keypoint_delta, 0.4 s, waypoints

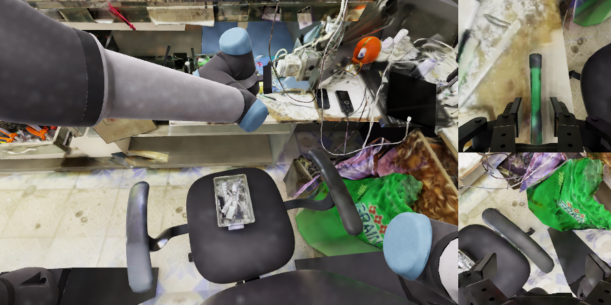R 498 246 297, 1 100 -3, 80 -2 -61, 85. L 113 537 513, 31 94 11, -6 14 -99, 27. Camera 561, 3 86 51, 100 -3 0

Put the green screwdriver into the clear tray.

R500500500 L502499499501496528497504474
